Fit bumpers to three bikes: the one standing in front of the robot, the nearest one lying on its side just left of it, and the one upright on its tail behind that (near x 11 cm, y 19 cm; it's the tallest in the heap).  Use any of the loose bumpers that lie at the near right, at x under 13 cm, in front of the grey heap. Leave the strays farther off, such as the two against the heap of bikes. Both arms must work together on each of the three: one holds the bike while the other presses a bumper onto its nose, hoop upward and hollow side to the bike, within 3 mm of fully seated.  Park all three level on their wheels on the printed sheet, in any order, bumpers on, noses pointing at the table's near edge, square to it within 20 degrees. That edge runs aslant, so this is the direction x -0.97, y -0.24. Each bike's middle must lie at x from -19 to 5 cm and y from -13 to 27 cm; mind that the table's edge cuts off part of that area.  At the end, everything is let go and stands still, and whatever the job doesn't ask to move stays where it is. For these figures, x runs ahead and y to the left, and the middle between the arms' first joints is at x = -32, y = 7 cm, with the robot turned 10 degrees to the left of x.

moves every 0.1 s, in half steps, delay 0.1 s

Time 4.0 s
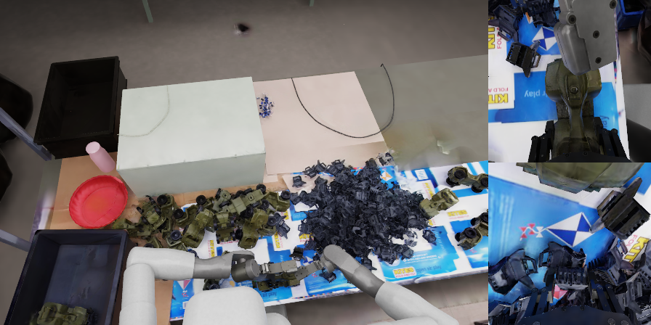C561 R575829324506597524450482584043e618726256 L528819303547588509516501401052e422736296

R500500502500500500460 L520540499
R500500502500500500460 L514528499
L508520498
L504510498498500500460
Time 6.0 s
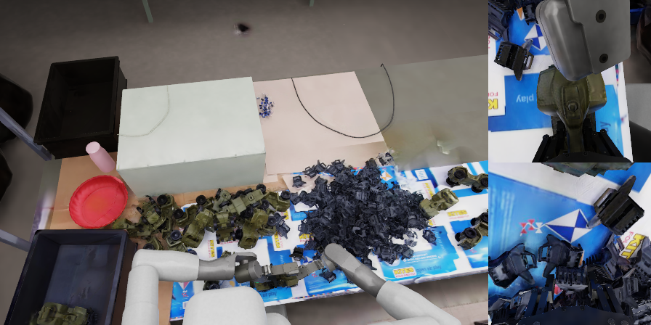C561 R574825324506597525449482584042e619722256 L528822302546588506514500401026e423737296

R465430482511460511490 L423428518502512496490
R447446473517438515490 L425422516502516496490
R444456459519430515490 L425414516503520490490
R444458455521432515490 L423408518503522486490e404422465
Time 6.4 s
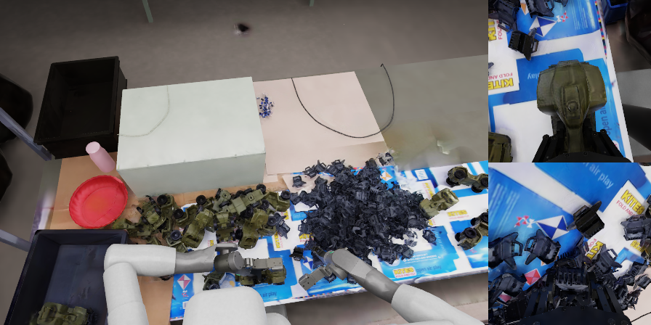C561 R565811322487593535427467560042e622705253 L514808304550587501503499400026e407724295

R442460455525434515490 L413418519499528478490e397432444
R442460455529434514490 L411426519496532470490
R442460455533436512490 L401456523494532466490
R442460455537438512490 L399476524492530462490
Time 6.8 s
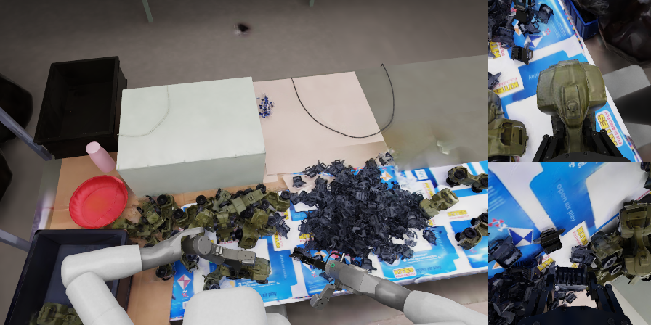C561 R553802316458581541414450510042e621690251 L498792305564575485480498402025e389712285

R440460457541444512490 L415500521492522469490
R442462459545446512490 L437510519493516476490
R438460459551450513490 L472508506497508488490
R442460461553454513490 L490506505
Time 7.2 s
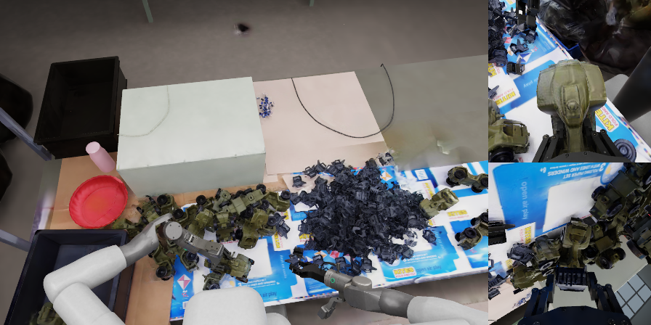C561 R540792308434561543425449457042e620685252 L484791308575560471464500407025e382713278

R440460461555458513490 Le498510496
R440460465559462513490 Le500510498
R440458465561468515490
R440458467563470515490
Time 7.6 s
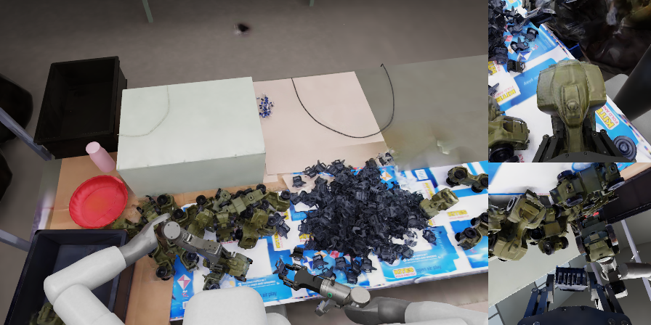C561 R527783301416536541449472419042e621692252 L483791309575560471464500407025e382715277

R441470477553476513490
R445480487541482512490
R448496501524492509490
R453510515510498505490
